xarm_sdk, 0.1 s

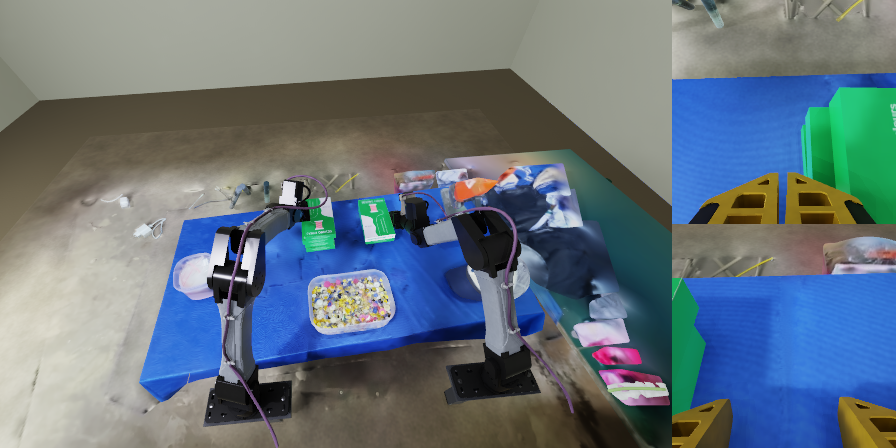R 572 -203 21, 86 3 -51, 4 -100 1, 49. L 564 189 84, 69 2 -72, 3 -100 0, 0. Camera -101 75 815, 63 -3 -78, -8 -100 -3
right.set_servo_cartesian([571.6, -203.4, 21.1, 179.0, -59.4, 3.2])
right.set_gripper_position(444)
left.set_servo_cartesian([564.1, 189.2, 84.3, 179.6, -44.0, 2.3])
left.set_gripper_position(0)

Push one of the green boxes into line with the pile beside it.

right.set_servo_cartesian([568.0, -209.7, 48.6, 179.6, -59.0, 4.7])
right.set_gripper_position(438)
left.set_servo_cartesian([558.8, 173.0, 83.7, 180.3, -43.6, 2.5])
